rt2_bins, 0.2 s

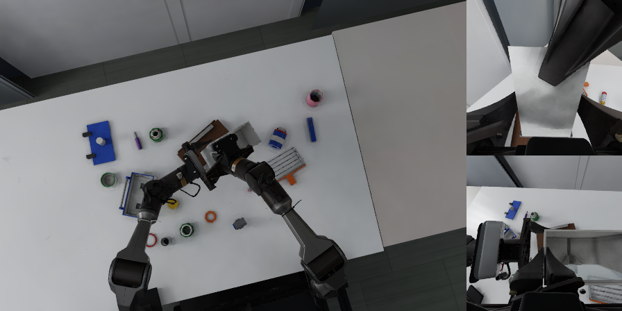R 434 -53 220, 46 43 -78, 35 -89 -29, 3. L 446 -55 160, 35 -89 -28, -94 -34 -10, 95. Camera 237 -64 1499, 15 -3 -99, -22 -98 0

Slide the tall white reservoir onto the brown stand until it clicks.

0 128 128 128 128 128 128 255 128 128 128 129 129 128 117
